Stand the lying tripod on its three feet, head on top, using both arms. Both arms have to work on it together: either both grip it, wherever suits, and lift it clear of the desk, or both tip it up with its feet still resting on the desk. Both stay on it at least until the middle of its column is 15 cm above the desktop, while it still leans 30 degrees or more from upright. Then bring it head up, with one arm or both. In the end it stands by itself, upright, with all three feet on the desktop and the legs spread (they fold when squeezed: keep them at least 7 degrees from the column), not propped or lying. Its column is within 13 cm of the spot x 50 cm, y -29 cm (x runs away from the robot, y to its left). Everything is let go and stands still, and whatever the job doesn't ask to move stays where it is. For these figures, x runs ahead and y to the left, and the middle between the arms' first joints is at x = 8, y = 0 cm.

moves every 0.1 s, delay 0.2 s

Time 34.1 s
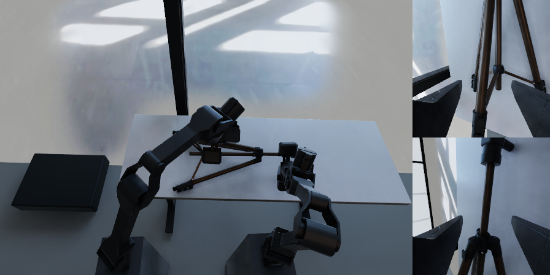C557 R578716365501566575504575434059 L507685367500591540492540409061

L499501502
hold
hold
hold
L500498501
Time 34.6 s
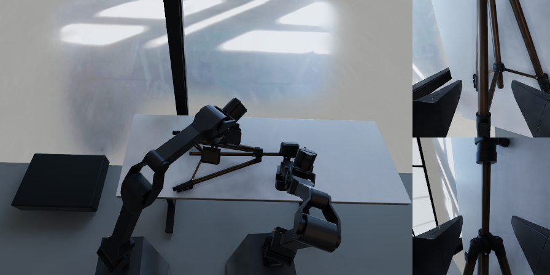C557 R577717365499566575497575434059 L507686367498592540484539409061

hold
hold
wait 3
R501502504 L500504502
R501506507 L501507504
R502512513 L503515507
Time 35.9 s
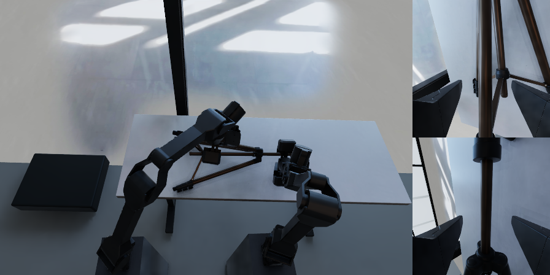C557 R578724373499566575497575434059 L508695371498592540485539409061

R501506510 L501509505
R501504506 L501506503
R501502502 L501503501
R500500501
R500498501
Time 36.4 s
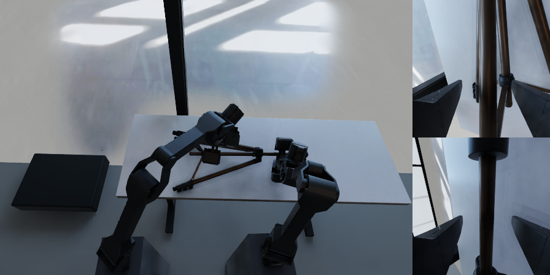C557 R578729378499566575497575434059 L508701374498592540485539409061

R502498501
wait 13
L498500501
hold
hold
hold
hold
R499502500499501500460 L501501500500500500460
R501500500500501500460 L500501500500500500460
R500500500500500500460 L500499500500500500460
R500499500500500500477 L500501500500500500477
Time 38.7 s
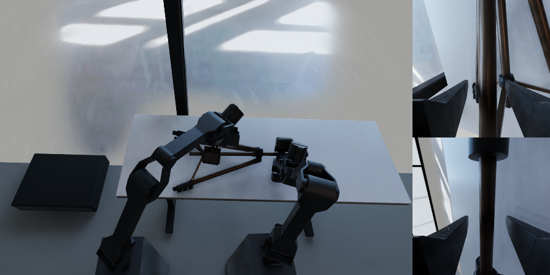C557 R579729378500566575497575434034 L508701374498592540485539409035

R500500500500500500488 L500499500500500500486
R500501500500500500488 L500500499500500500486
R500502499499500500488 L500500501500500500486
hold
hold
hold
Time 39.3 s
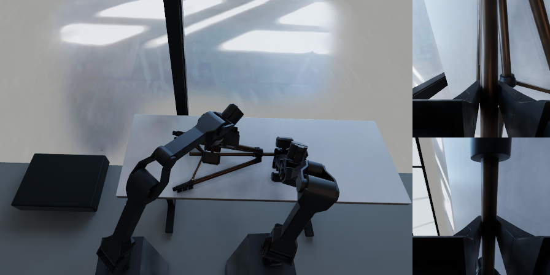C557 R579728378500566575497575434013 L508701374498592540485539409015

hold
R499496500 L501496499
R501492500 L500492500
R501483500500499499490 L500486499500499498490
R503474503501499497490 L500480500501499497490
R504461505502498494490 L501475500501499494490
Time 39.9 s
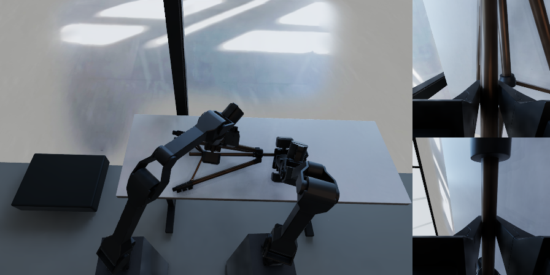C557 R579727378500567574497574433013 L508700374498592539485538409015

R506454506502498492490 L501473500501498492490
R507445508502497489490 L502473499501497489490
R508442509501496487490 L501473499502496487490
R507447508502496488490 L502478499502497487490
R506454507502497489490 L502481500502497489490
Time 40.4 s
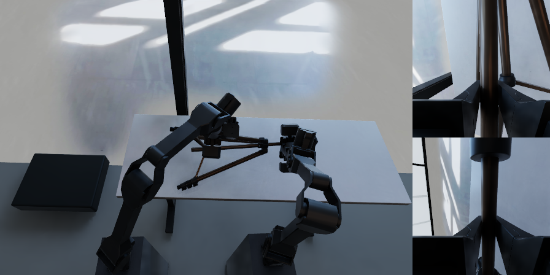C557 R582704382506565575512575434013 L509688374510591540495541409015

R503469505501498492490 L502487500501498492490
R502479503501499495490 L501491499501499495490
R501490501 L501496500
R500496501 L501497500
R500497501 L501496500
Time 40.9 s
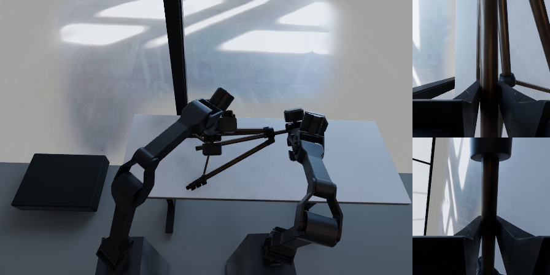C557 R584690384511563576523573436013 L509683374519589542503542409015

L501497500
hold
L501498500
L500497500
L499498501
L501498500
L500497501
L500497501
hold
L500497501
L501498500
hold
hold
hold
L500498500
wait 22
R500497501500500498490 L501500500500500499490
R500492501500499497490 L501497500500499497490
R501480503501498494490 L501493499501498494490
R503469504501498492490 L503491500501498492490
R503456507502497488490 L505487499502497488490
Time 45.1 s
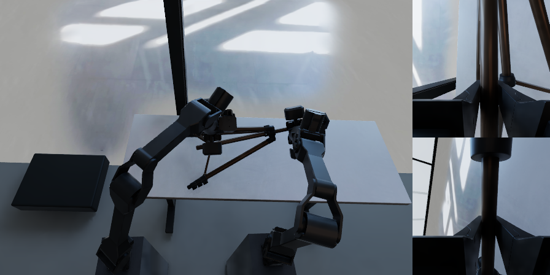C557 R584687385512563577525573437013 L510682374521588543505543410015

R503447508503496485490 L507486499502496485490
R501439509503495481490 L511487498503496481490
R500437508504495479490 L512488499504495479490
R497436509505494478490 L516492499505495478490
R496439508505494478490 L518494500505494478490
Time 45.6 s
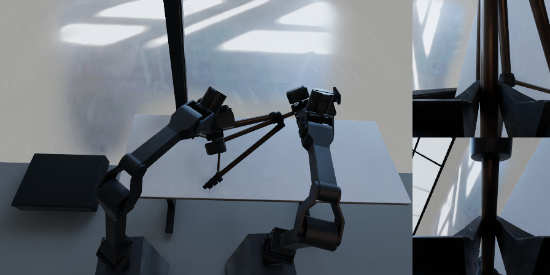C557 R586663389521555581547567442013 L513676373538578549522544413015

R493443506505495477490 L521497500506494477490
R491450505506495477490 L523501501506495477490
R489458504507494477490 L525507503507495478490
R487462503507494478490 L527509504507495478490
R486470500507494478490 L529514505508495478490
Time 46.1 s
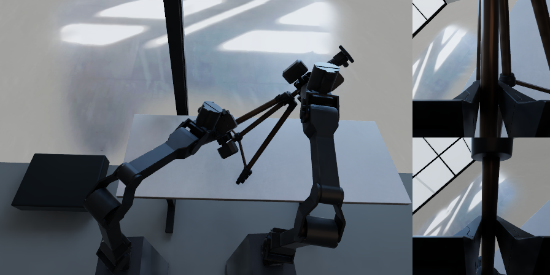C557 R583635393531536588575547454013 L524676374558554561548539421015

R485475499508494478490 L530516505509495478490
R485486497508495478490 L532522508509494478490
R485493495509495478490 L534525508509495478490
R485502494509495479490 L534529509509496479490
R485510494508495480490 L532531509509496481490
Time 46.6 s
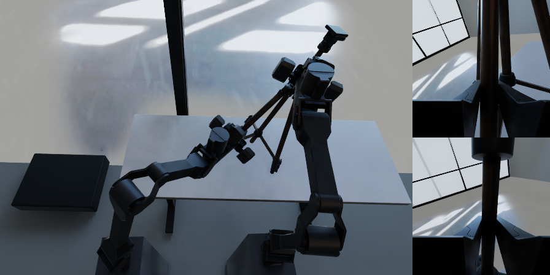C557 R576622393530510595593517469013 L541687378565516574570526434015

R490514495506497486490 L524526507506497486490
R493515497504498492490 L515521505504498491490
R497512498503499496490 L507515503502499496490
R498511499 L503511501
R499506500 L500507500
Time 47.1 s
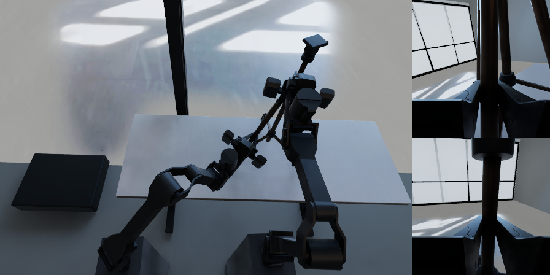C557 R572628391525496597597500475013 L552700381563496578577518439015

R499502499 L500505500
R500502499 L500503500
R499502500
R500502500
hold
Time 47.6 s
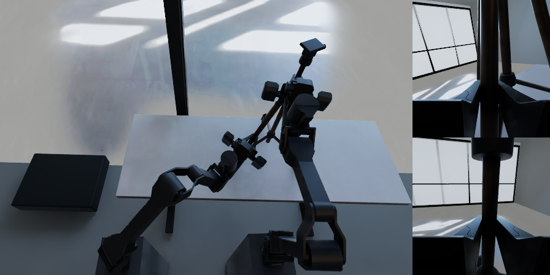C557 R571630391524493597597499475013 L552701381562494578578517439015

R500503501 L501502499
R500502501 L501501499
R500502501
R500503500 L500502500
R499502500 L500502501
R500502500
R500502501
hold
R500503500
R500503500
R499502501
R500502501
R500503501499500500540 L499501500500500500540
R500502500499500500540 L499500500500500500540
R500501500499500500540 L499500500500500500540
R501502501499500500530 L500501500500500500528
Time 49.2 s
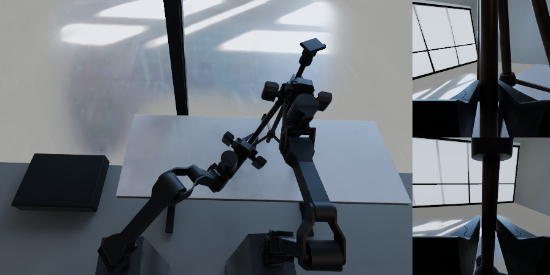C557 R571630391524494597597499475039 L552701381562494578578517439041

R500500500500500500511 L500500501500500500508
R500501500500500500507 L499499501500499500505
L499501501
hold
hold
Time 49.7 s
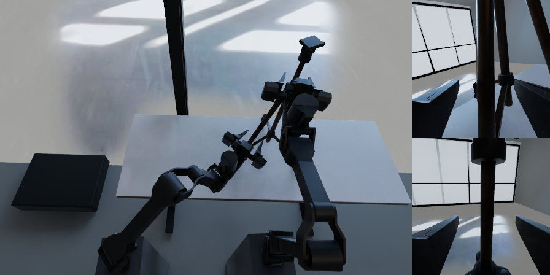C557 R571630391524494597597499475069 L552702381562494578578517440068

hold
R499502498 L498500498
R499501496 L496501496
R497501489 L492500491
R496501482 L489501488
R495503476 L484497482
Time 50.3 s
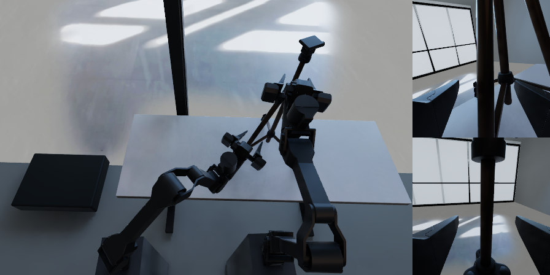C557 R571630389524494597597499476069 L551702379562494578578517440068

R494502471 L481493477
R494503471 L481491476
R494503473 L483490478
R495502481 L488491485
R498502488 L493493490
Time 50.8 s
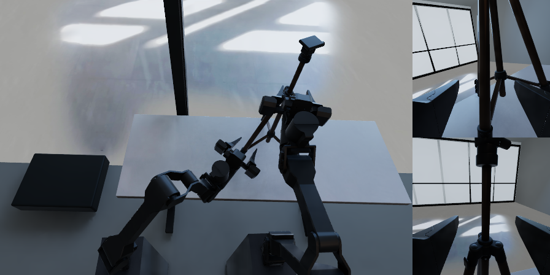C557 R568631377524494597597499476069 L543699370562494578578517439068

R499502495 L496497495
R500499498 L497498499
L499499500
hold
hold
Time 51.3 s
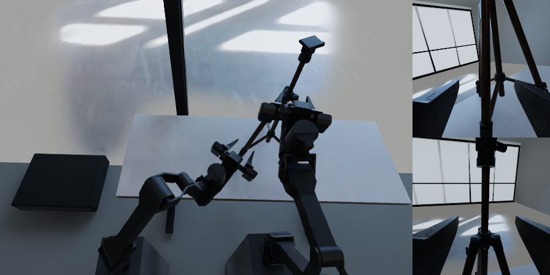C557 R567631373524494597597499476069 L541696367562493578578517440068

hold
hold
hold
hold
hold
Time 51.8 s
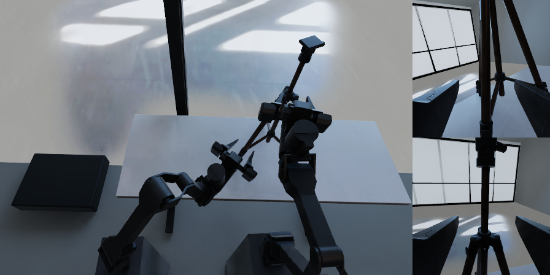C557 R567631373524494597597499476069 L541696367562494578578517440068

hold
hold
hold
hold
hold
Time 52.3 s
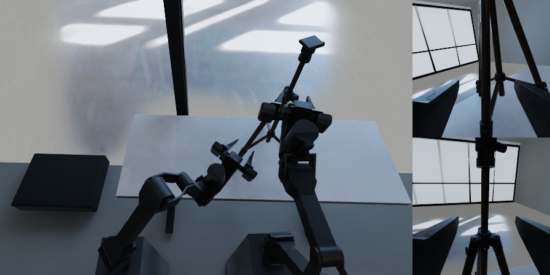C557 R567631373524494597597499476069 L541696367562494578578517440068

hold
hold
hold
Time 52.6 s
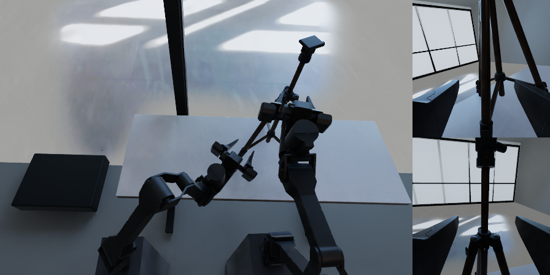C557 R567631373524494597597499476069 L541696367562494578578517440068

hold
hold
hold
hold
hold
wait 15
done
